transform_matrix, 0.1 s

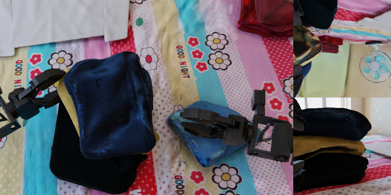R 413 -120 134, 38 91 -17, -6 -15 -99, 52. L 569 204 127, 55 -83 -8, 5 -7 100, 62. Camera 155 2 819, 44 -4 -90, -8 -100 0
right matrix: 0.924 -0.064 0.378 0.413 -0.383 -0.154 0.911 -0.120 0.000 -0.986 -0.167 0.134; gripper: 0.052
left matrix: 0.833 0.051 0.551 0.569 0.553 -0.067 -0.831 0.204 -0.006 0.996 -0.084 0.127; gripper: 0.062

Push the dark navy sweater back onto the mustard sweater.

right matrix: 0.924 -0.065 0.377 0.416 -0.382 -0.157 0.911 -0.106 0.000 -0.986 -0.169 0.131
left matrix: 0.833 0.053 0.550 0.569 0.553 -0.068 -0.831 0.204 -0.007 0.996 -0.086 0.127; gripper: 0.026
